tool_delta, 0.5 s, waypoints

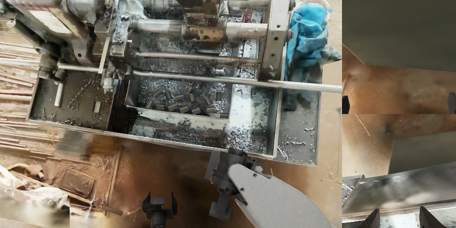R 12 684 -4, 0 100 -1, -95 0 31, 36. L -265 1086 -101, -9 62 78, 99 16 -1, 89. Base. Camera 882, -20 96 21, 98 20 0

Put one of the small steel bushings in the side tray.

R500500500500500500499 L500500500500500500499 B524499509
